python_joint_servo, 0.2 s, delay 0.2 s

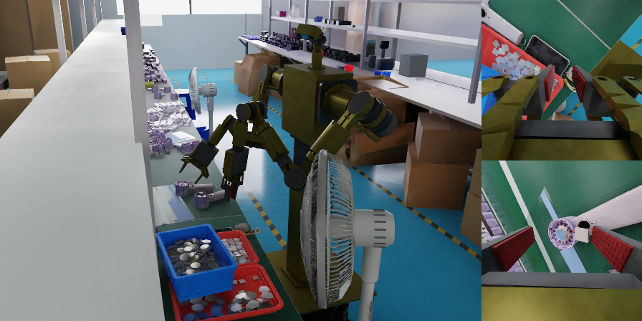R joints -75 98 -150 102 -28 -114 -10, 500 -270 84, 48 -30 -83, -70 44 -56, 81. L joints -127 -96 142 -107 -30 122 -8, 437 161 160, 11 -12 -99, -87 -50 -3, 27. Camera 949 1676 891, -32 -88 -34, -94 34 0
right.servo_j([-1.311, 1.714, -2.616, 1.777, -0.489, -1.998, -0.175])
right.gripper.move(0.081)
left.servo_j([-2.220, -1.678, 2.475, -1.860, -0.519, 2.121, -0.143])
left.gripper.move(0.027)

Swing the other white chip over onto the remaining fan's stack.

right.servo_j([-1.309, 1.715, -2.611, 1.762, -0.487, -1.989, -0.177])
right.gripper.move(0.083)
